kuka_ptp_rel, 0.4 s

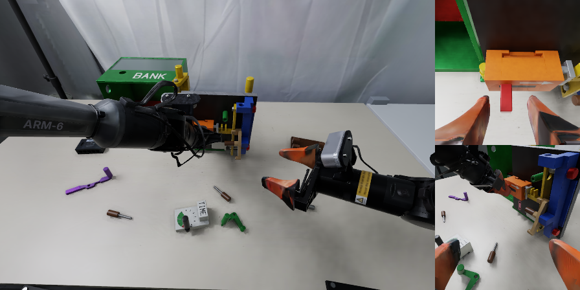R joints -8 83 -13 -72 -63 32, 248 -142 161, 56 77 -30, 79 -60 -9, 99. L joints -39 105 -61 60 30 -91, 376 55 128, 71 -5 -71, -6 -100 1, 38. Camera -14 -12 481, 72 0 -70, 0 -100 0

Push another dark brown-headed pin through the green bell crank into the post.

R: PTP_REL {A1 7.55, A2 7.01, A3 0.78, A4 3.60, A5 1.15, A6 -4.17}
R: GRIP(99.8)
L: PTP_REL {A1 0.85, A2 -5.67, A3 3.92, A4 -6.71, A5 -1.86, A6 11.09}
L: GRIP(99.4)
